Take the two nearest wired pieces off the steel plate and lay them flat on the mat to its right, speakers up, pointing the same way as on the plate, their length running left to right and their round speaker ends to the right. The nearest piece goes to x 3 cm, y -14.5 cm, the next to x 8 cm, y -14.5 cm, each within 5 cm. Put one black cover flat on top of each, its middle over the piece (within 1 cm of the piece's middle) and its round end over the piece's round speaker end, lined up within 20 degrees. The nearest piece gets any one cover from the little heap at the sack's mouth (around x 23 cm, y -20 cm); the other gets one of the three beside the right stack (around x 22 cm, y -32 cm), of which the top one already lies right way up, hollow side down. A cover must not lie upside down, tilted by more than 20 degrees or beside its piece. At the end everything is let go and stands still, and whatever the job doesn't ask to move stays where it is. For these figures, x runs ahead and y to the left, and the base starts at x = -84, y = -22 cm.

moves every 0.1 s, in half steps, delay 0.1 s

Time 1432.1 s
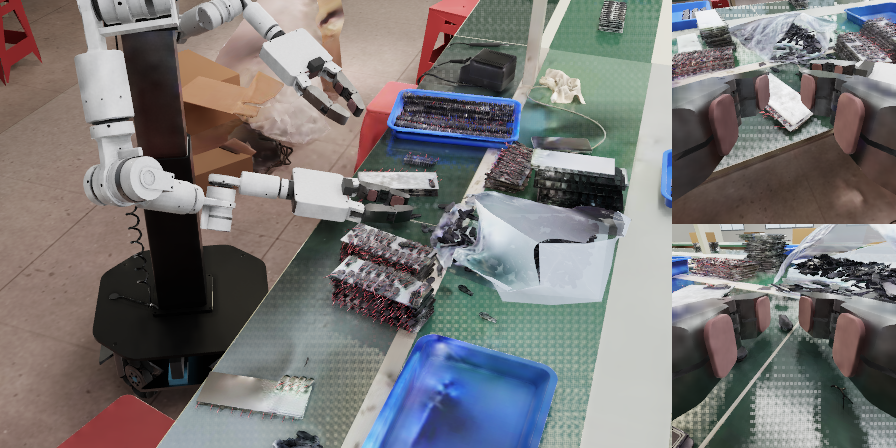C534 R540775678597523507507503400042e384718612 L508739730566546441432504426047e379726843 E500528

hold
hold
hold
hold
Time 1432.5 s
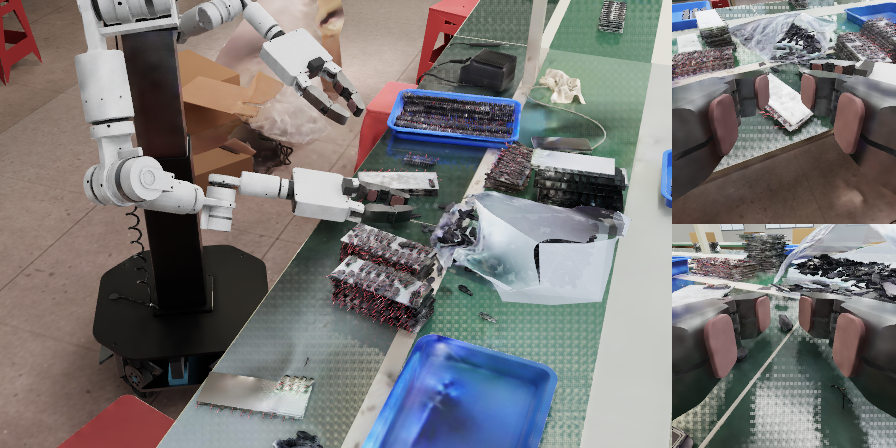C534 R540775678597523507507503400042e384718612 L508739730566546441432504426047e379726843 E500528

hold
hold
hold
hold
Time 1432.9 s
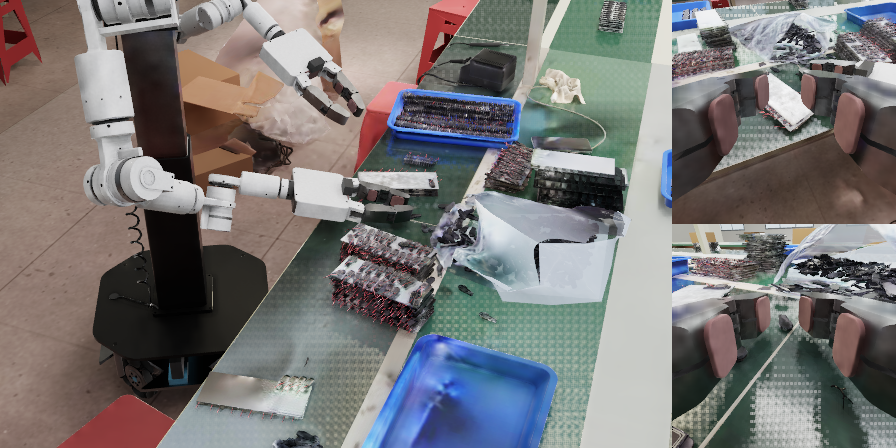C534 R540775678597523507507503400042e384718612 L508739730566546441432504426047e379726843 E500528

hold
hold
hold
hold
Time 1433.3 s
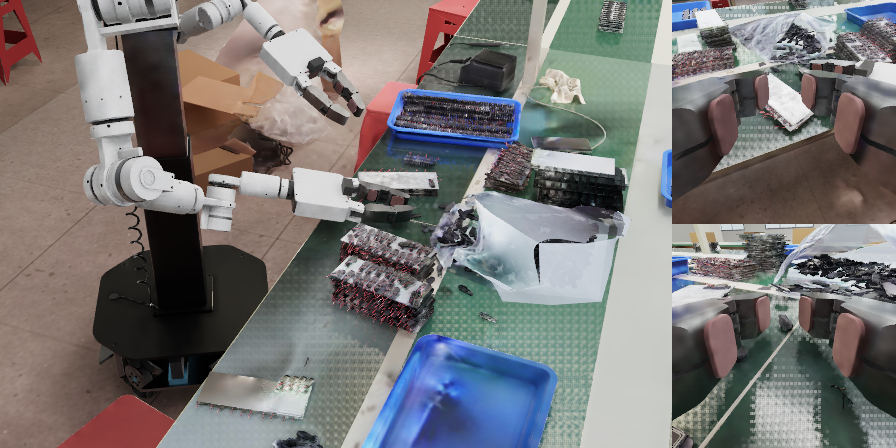C534 R540775678597523507507503400042e384718612 L508739730566546441432504426048e379726843 E500528

hold
hold
hold
hold
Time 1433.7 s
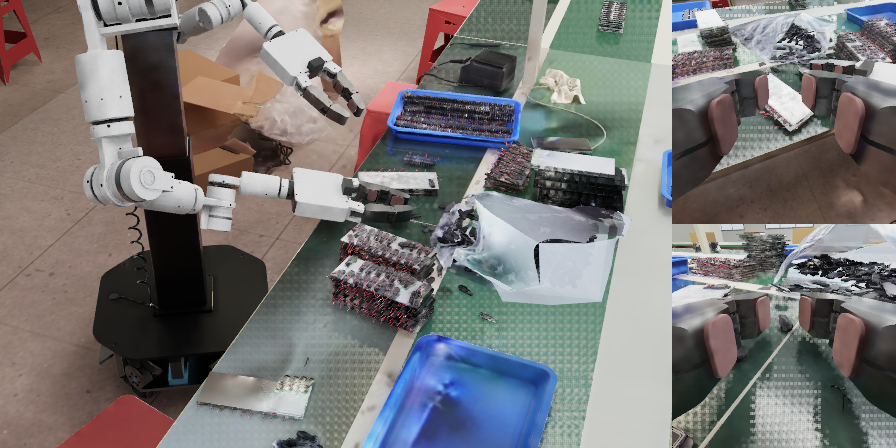C534 R540775678597523507507503400042e384718612 L508739730566546441432504426048e379726843 E500528

hold
hold
hold
hold
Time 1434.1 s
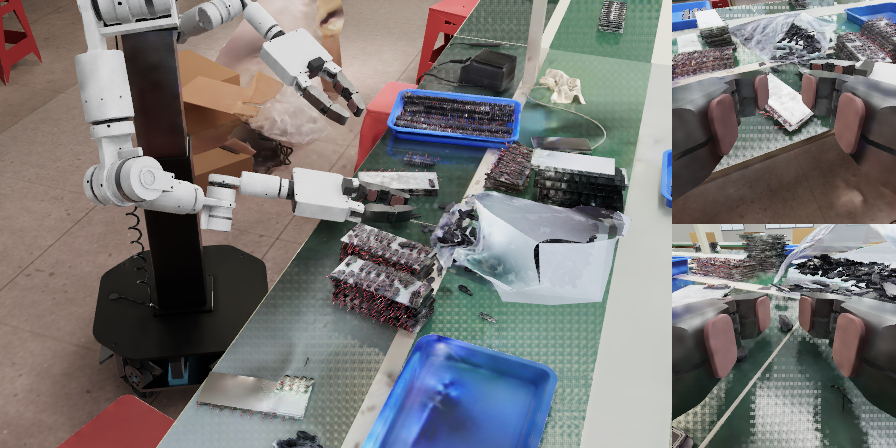C534 R540775678597523507507503400042e384718612 L508739730566546441432504426048e379726843 E500528

hold
hold
hold
hold
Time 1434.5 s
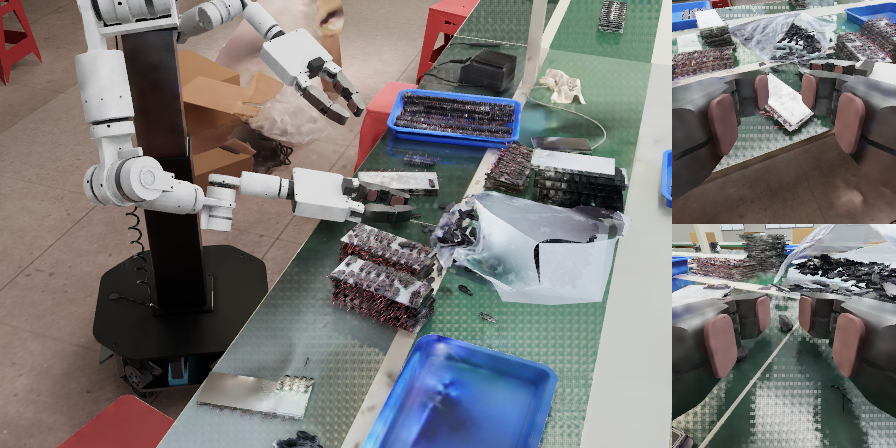C534 R540775678597523507507503400042e384718612 L508739730566546441432504426047e379726843 E500528

hold
hold
hold
hold
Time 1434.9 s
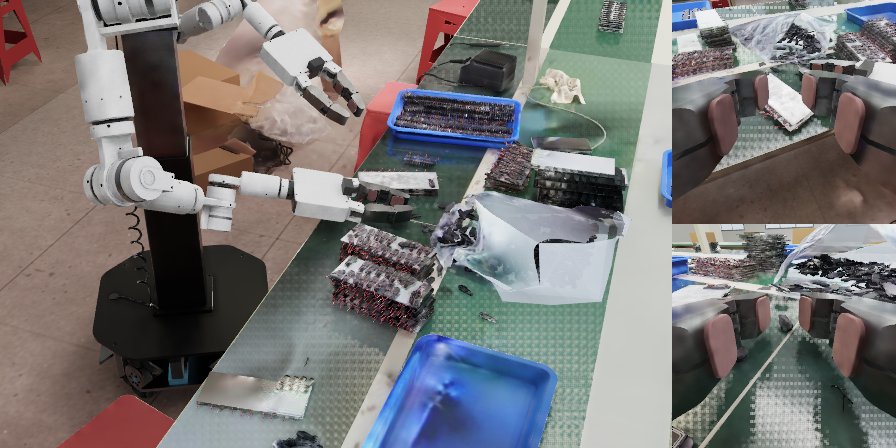C534 R540775678597523507507503400042e384718612 L508739730566546441432504426047e379726843 E500528

hold
hold
hold
hold
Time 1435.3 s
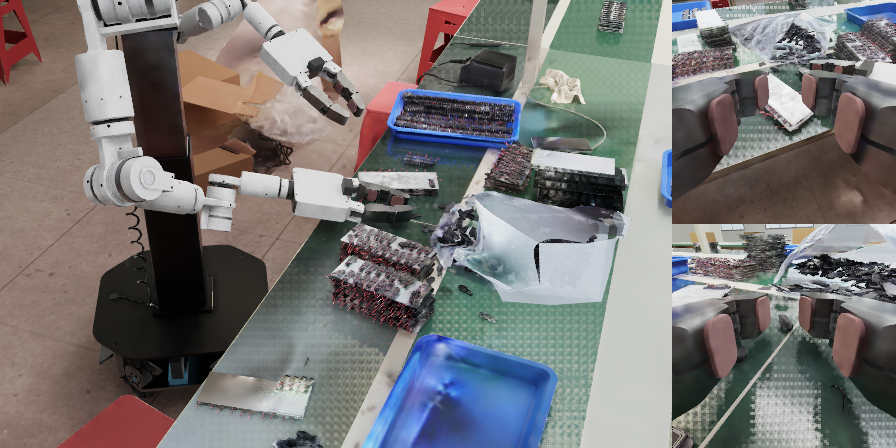C534 R540775678597523507507503400042e384718612 L508739730566546441432504426047e379726843 E500528

hold
hold
hold
hold
